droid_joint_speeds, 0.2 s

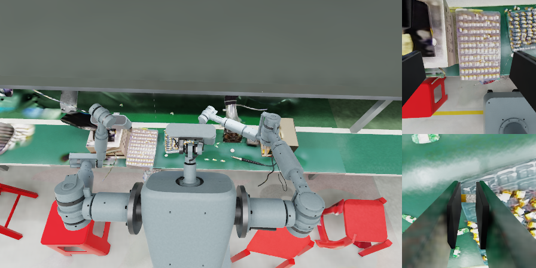R joints 25 97 -1 -47 74 77 -113, 514 -36 47, 0 0 -100, 19 98 0, 14. L joints -13 70 101 119 135 147 -35, 447 380 338, 32 0 -95, -2 -100 -1, 88. Camera -193 -29 1359, 52 0 -85, 3 -100 2

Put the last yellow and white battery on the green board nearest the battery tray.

[-0.01, -0.42, -0.20, -0.84, -0.01, -0.07, 0.07, 0.89, 0.00, 0.00, 0.00, 0.00, 0.00, 0.00, 0.00, 0.00]
